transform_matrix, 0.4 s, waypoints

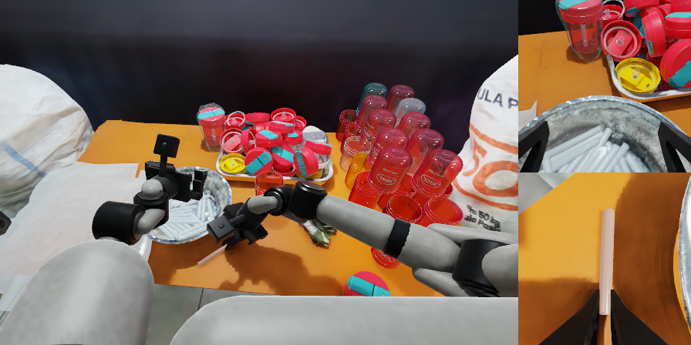R 369 139 15, -24 54 -81, 76 63 20, 8. L 508 242 125, 88 -22 -43, -25 -97 -1, 89. Base. Camera 64 61 580, 70 0 -72, 1 -100 0
right matrix: -0.612 0.755 -0.236 0.369 0.563 0.625 0.541 0.139 0.556 0.198 -0.807 0.015; gripper: 0.008
left matrix: 0.412 -0.252 0.876 0.508 -0.116 -0.968 -0.224 0.242 0.904 -0.009 -0.428 0.125; gripper: 0.089
base: 0.000 0.000 0.000

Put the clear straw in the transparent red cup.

right matrix: -0.614 0.755 -0.228 0.363 0.566 0.623 0.540 0.135 0.550 0.202 -0.810 0.046; gripper: 0.003
left matrix: 0.411 -0.253 0.876 0.508 -0.117 -0.967 -0.225 0.242 0.904 -0.010 -0.428 0.125
base: 0.000 0.000 0.001
